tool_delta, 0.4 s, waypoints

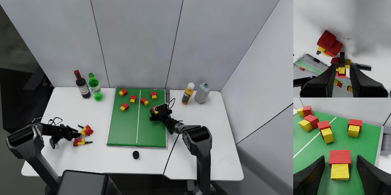R 86 972 575, -38 50 78, 91 2 42, 59. L -383 988 416, 62 76 21, -63 31 72, 27. Camera 1027, 2 82 57, 100 -3 0

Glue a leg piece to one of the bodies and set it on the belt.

R499500506500501498499 L504499510499501501499
